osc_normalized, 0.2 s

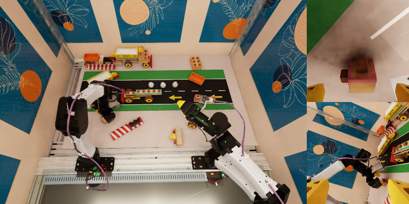R 204 -129 274, 69 73 2, 28 -24 -93, 65. L 258 280 44, -19 17 -97, -68 -73 1, 76. Camera -166 -1 943, 50 -1 -87, -1 -100 0

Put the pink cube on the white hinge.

[0.000, 0.000, 0.000, 0.000, 0.000, 0.000, -0.40, -0.010, 0.008, -0.036, 0.000, 0.000, 0.000, -0.64]
